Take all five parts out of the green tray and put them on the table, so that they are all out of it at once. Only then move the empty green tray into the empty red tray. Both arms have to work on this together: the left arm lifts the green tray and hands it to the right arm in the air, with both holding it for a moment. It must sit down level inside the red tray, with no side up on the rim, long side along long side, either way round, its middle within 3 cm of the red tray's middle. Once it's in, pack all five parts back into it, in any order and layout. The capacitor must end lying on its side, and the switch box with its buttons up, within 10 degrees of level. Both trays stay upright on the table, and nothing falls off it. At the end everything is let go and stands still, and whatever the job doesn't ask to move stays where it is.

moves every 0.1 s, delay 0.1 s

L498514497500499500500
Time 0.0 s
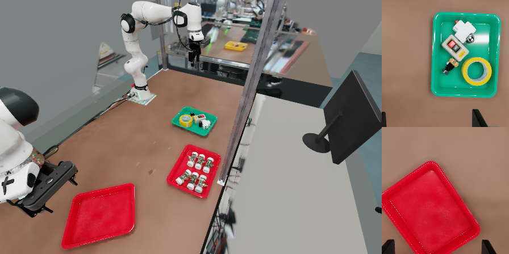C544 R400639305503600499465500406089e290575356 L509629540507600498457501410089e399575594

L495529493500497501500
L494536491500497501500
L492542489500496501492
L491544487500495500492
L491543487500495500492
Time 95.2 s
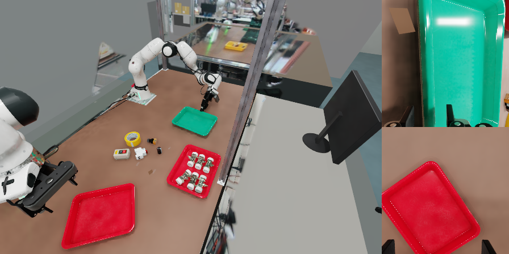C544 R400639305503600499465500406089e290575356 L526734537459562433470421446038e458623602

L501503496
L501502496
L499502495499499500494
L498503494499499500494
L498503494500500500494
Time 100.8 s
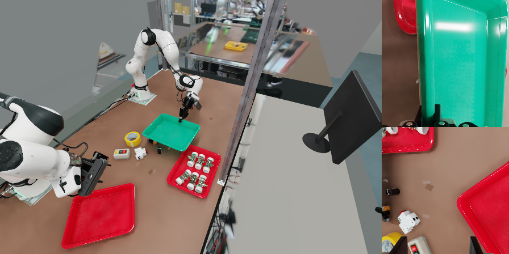C544 R414661341517590541465544417067e292575356 L482704468464560429472420447013e434596581

R515527536512501493494 L465490472503498501490
R515528536512501494500 L466490471503498501490
R515529534512501494493 L467490471502497500490
R515530533512501494500 L468490469502497500490
R515532531512501493494 L468491469
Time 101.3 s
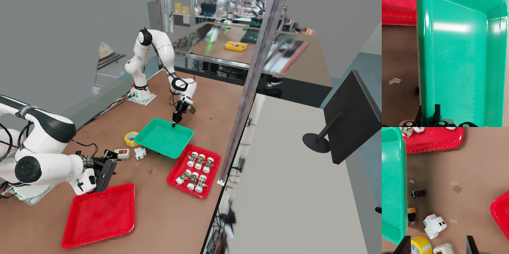C544 R418668354523581553467558425061e295576356 L472704456464560429473420446013e432595576

R515533530512501493500 L468492469
R511526520508501495500 L478492478
R509525517507501496500 L481492479
R509521515506501496500 L485492480
R509520515506501495500 L487492479
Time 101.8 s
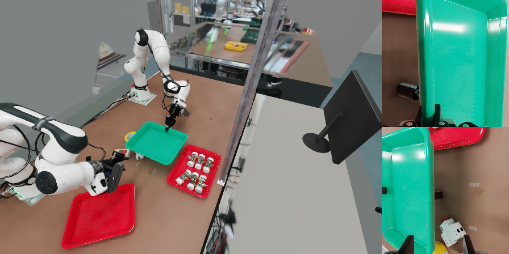C544 R423679365528571565470571436055e302578355 L461703445465562429472421445013e429595571

R507518512505501496500 L489493481
R506517510504501496494 L490494481
R506515509503501497494 L491494483
R505514508503501497494 L492494484
R505513507502501497500 L493493486
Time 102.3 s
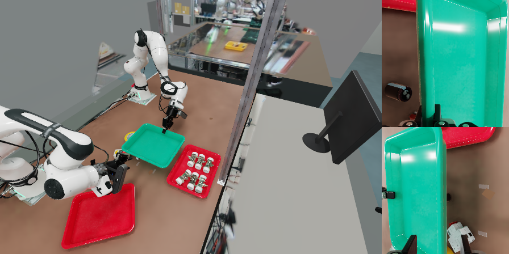C544 R425684369531565569472576441049e306580353 L457702440466562430472422444013e428596568

R504513507502501497500 L493493486
R504513506502501497500 L494493487
R504513506502501497500 L493493487
R503511505 L495493489
R502509503 L496493491
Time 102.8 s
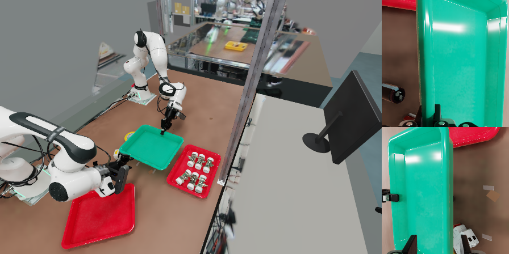C544 R426687371532562571473578444049e308581353 L455702437466562430473422444013e428597567

R502506502 L498493493
R502505502 L499493494
R502504502 L499493495
R501504502 L499494496
R500504501 L499496498
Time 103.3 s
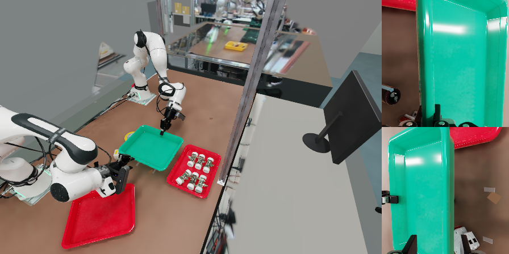C544 R427688372533562571474579444049e309581353 L454701435466562429474421444013e428597566

R500502500
hold
L501500502
L501500502
hold
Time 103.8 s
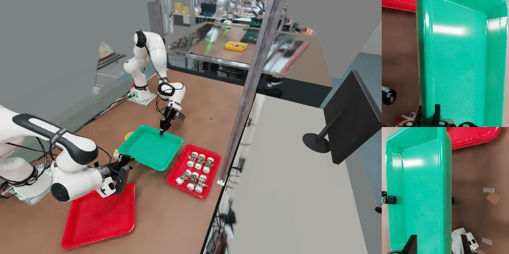C544 R426689372534562571474579444049e309581353 L454700434466561429474421444013e428597566

hold
L499501501
L498502501
L499502501
L499501501
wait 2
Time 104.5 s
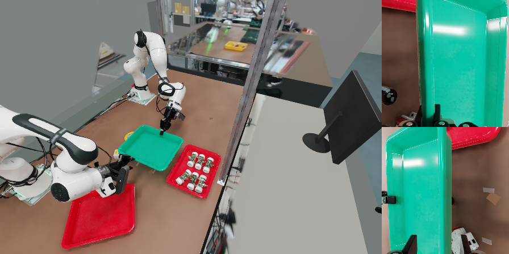C544 R426689372534562571474579444049e309581353 L454701434466561429474421444013e428597566

hold
R503506508
R507513516
R509520523500499501495
R510525526500498501495
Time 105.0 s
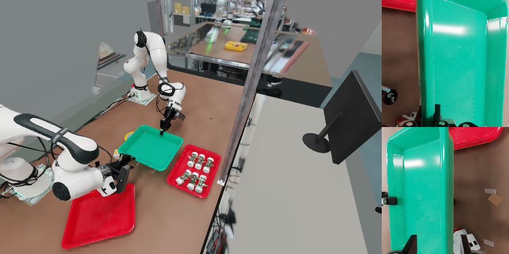C544 R427690374534562571474579444049e310582353 L454701434466561429474421444013e428597566

R509521521500498501495
R511517516500499500495
R512513512500500500495
R511510510500500500495
R510508509
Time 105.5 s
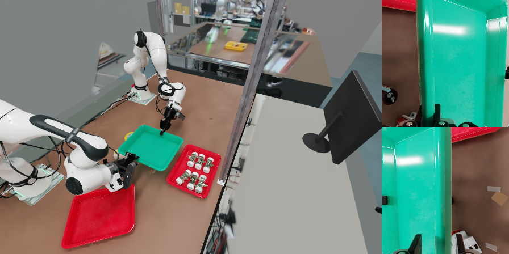C544 R429697381532562571474578444039e314584354 L454701434466561429474421444013e428597566

R508505506
R507503503
R506501501
R505500501
R504501501
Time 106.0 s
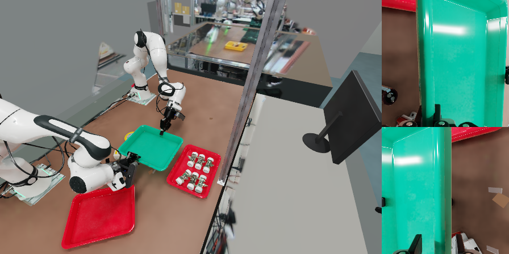C544 R430698383532562571474578443039e316585354 L454701434466561429474421444013e428597566

R503501501
R503503503500500500493
R503504505500500500493
R502504505500500500493
R502505506500500500492
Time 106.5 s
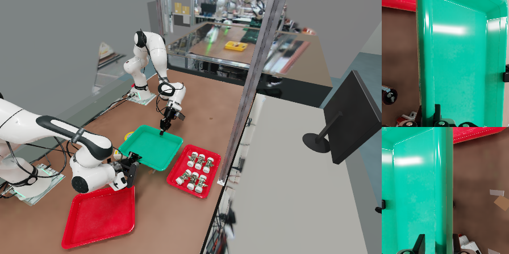C544 R432699384532562571474578444032e317586354 L454701434466561429474421444013e428597566

R502505506500500500493
R502504505500500500493
R501502503
hold
hold
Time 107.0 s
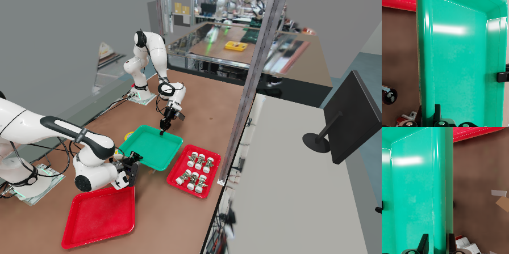C544 R432701386532562572473578444025e319586354 L454701434466561429474421444013e428597566

hold
R499499500500500499476
R499500500500500499476
R499500500500500500477
R498498502500500500487
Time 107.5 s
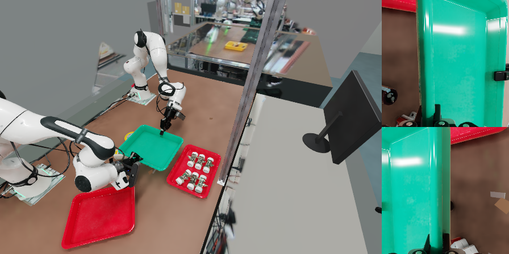C544 R433701385533562571474578443014e319587354 L455700435466561429474421444013e428597567

R498498501500500500487
R498498501500500500487
R498498501
R498498501
R498498501
R498498501
R498498501
R498498501
R498498501
R498498501
R498497501
R499497501
R499497501
R499497501
R499497501
R499497501
R500498501
R500498501
hold
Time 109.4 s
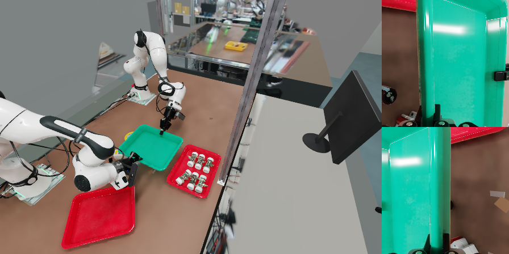C544 R432701385533562571474578443013e319586354 L454700435466561429474421444013e428597567

L500502501
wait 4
R501499501
R501499501
R501498501
R501498501
R501498501
R501498501
R501498501
R501498501
R501498501
R501498501
R501498500 L501501500500500500533
L501501500500500500533
R501498500 L501501500500500500533
R500501497 L502500499500500500522
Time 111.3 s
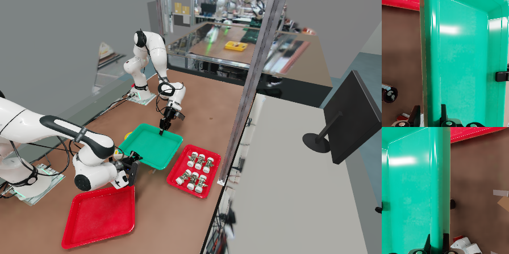C544 R432700386533562571474579444013e318586354 L454701435465561429474421444025e428597567

R499506493 L503498498499500500508
R499510492 L504498498
R498511492 L504498498
R498511493 L503498498
R498510495 L503497497
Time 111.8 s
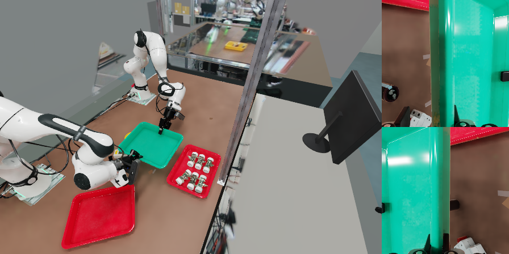C544 R433698387533561572475579444013e318586355 L454701435465562429474421444046e428597567

R499509497 L503497497
R501507499 L502498498
R501504500
R502502500 L504493509
R502500500 L508485518
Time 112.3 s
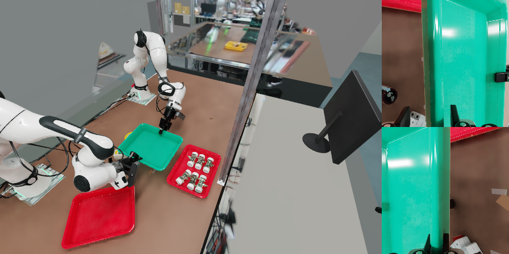C544 R432700386533562572473579445013e318586354 L454700435466561429474421444046e428597567

R502500500 L512477528
R502500500 L513469537
R502499501 L511469545503501499500
R502499501 L509471550506501497500
R496500490500497500490 L506477554511501495500
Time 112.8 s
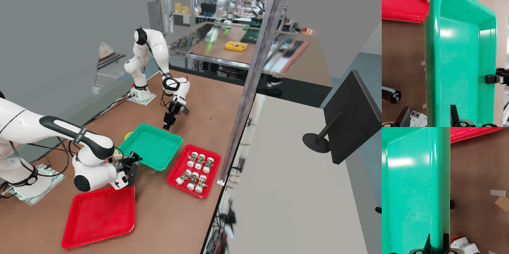C544 R432701385533562571474578444013e318586354 L462693442466559427475420446046e426593572

R491500479500495500490 L505482557515501494500
R485500467501493500490 L505486558518500494500
R482498460502492500490 L506488559519500494500
R480498457503492500490 L507490560519500494500
R480498457503492500490 L508490560519500494500
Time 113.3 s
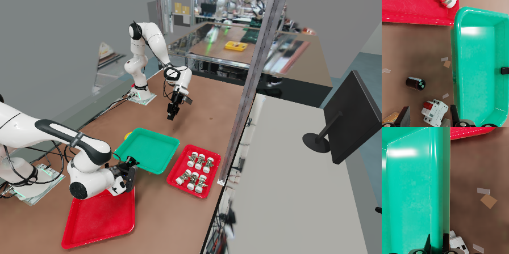C544 R428701376528564572478577440013e318586351 L468686457470571436469429437046e417585578

R480498460503491501490 L509490560519499494500
R480498461503491501490 L510490559519499493500
R480498462503491501490 L510490559519499493500
R480498462503491501490 L510490559519498493500
R480498462503491501490 L511489559519498493500
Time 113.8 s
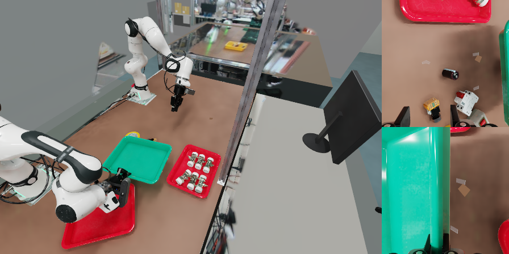C544 R421701360520564574484577438013e318587346 L474681474476583450463445425046e410580583

R480498461503491500490 L511489559519498493500
R480497461504491500490 L512489559518498493500
R479497461504490501490 L512489559518498493500
R479498461504490501490 L512489559518497493500
R480498461503491501490 L513488559519497492500
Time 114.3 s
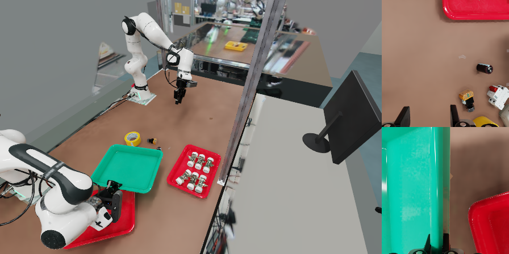C544 R414701344512564576491577437013e319590339 L480677491483593466459462417046e404578587

R480498461503491501490 L513487559519497492500
R480498461503491501490 L513486558518497492500
R479497461503490501490 L514486558518497492500
R479497460503490501490 L515485558518497492500
R479497460504490501490 L515485556518497492500
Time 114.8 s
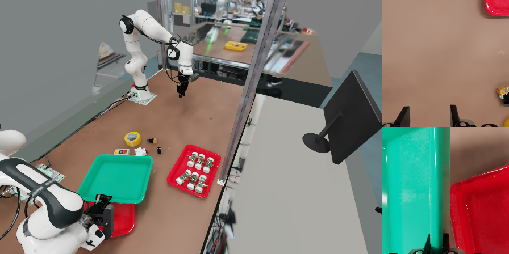C544 R407701329503564577498577436013e321594333 L486673509491598484456481412046e400576590

R479497460504491501490 L515485553517497492500
R479498460504491501490 L511488539513497494500
R479498460503491501490 L506491527509497496500
R479498460503490501490 L503494518507497497500
R479498462503490502490 L502496515506497497500
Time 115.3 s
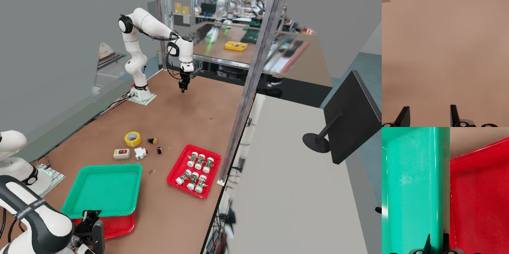C544 R401701314496564577504577436013e323599326 L490670520496600495455494411046e397575591

R485498473503493502490 L502496514506497497500
R488505479503493502490 L502496514505497497500
R489510484503492501490 L501496511504497498500
R488513486503492501490 L500496507503498498500
R490510490504494501490 L499498505
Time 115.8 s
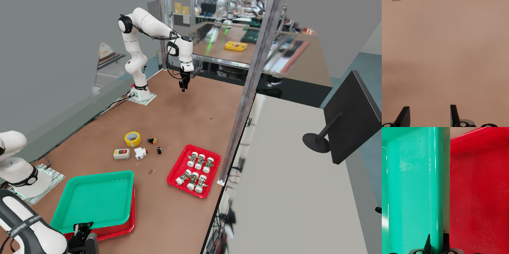C544 R396704302488564576511577437013e325606320 L490669523498600499457499410046e397575591

R492509494504495502490 L499499502
R493507497503496502490
R493506499503496502490 L499503500
R493505500503496501490 L499503500
R493505502503496501490 L499502500
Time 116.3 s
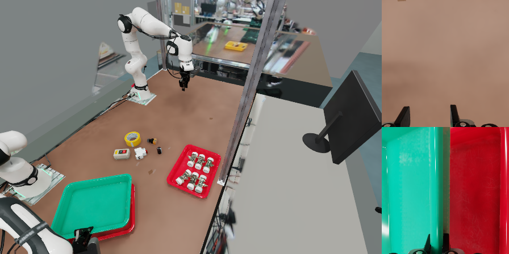C544 R395709300485564576513577438013e328611318 L490668524499600501458500409046e396575592

R494505502503496502490
R494505502503496502490
R495503503503497502490
R495500503503497502490
R494497503503498501490
